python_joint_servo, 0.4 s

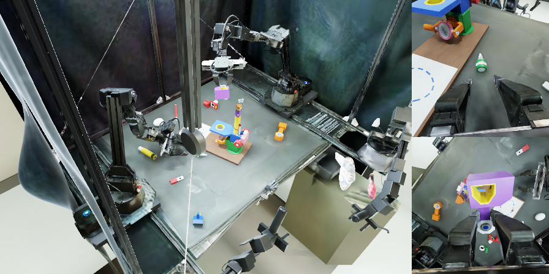R joints -6 20 -45 16 106 -45, -13 -7 337, -25 15 -96, 69 72 -7, 18. L joints 46 23 45 101 -68 -23, 57 138 37, -66 -63 -42, -69 72 0, 38. Camera -682 661 1017, 54 -46 -71, -66 -75 0
right.servo_j([-0.104, 0.357, -0.794, 0.280, 1.849, -0.786])
right.gripper.move(0.018)
left.servo_j([0.795, 0.402, 0.792, 1.758, -1.189, -0.393])
left.gripper.move(0.038)

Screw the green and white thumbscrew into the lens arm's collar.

right.servo_j([-0.055, 0.361, -0.795, 0.194, 1.895, -1.085])
right.gripper.move(0.000)
left.gripper.move(0.039)
